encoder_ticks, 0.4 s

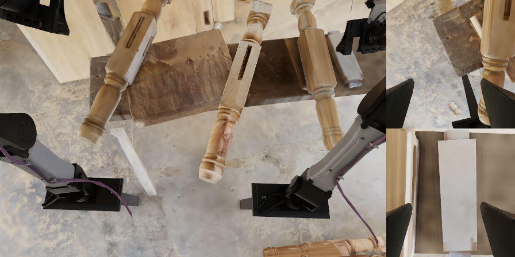R joints -29 128 106 -35 -26 -32, 494 -524 94, 65 13 -75, 19 -98 -1, 87. L joints 8 101 123 -83 13 21, 365 341 311, 50 -15 -85, -27 -96 1, 87. Camera -44 -12 815, 30 0 -95, 3 -100 1
1713,3499,3249,1654,1757,1681,87,2145,3199,3450,1106,2194,2289,87

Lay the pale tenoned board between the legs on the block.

1700,3509,3257,1676,1723,1674,87,2145,3199,3450,1106,2194,2289,87
